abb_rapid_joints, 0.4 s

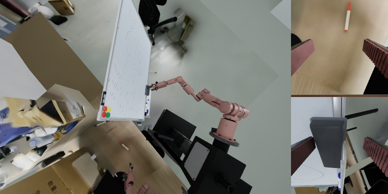R joints -81 77 121 -68 85 67 17, 609 -312 170, 65 68 -33, -39 -8 -92, 81. L joints -112 -75 101 -140 -31 135 -49, 393 433 229, 29 -2 -96, 0 -100 2, 81. Camera 531 -131 1224, 6 -9 -99, -86 -51 -1
T_ROB_R: MoveAbsJ [-81.0,76.8,121.4,-68.4,85.4,67.3,17.5], vmax, fine, tool0;
T_ROB_R: g_MoveTo 81.0;
T_ROB_L: MoveAbsJ [-112.4,-74.7,100.6,-140.0,-31.1,135.4,-49.4], vmax, fine, tool0;
T_ROB_L: g_MoveTo 81.4;

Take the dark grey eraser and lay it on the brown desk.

T_ROB_R: MoveAbsJ [-78.7,74.5,121.5,-62.8,87.1,69.9,14.4], vmax, fine, tool0;
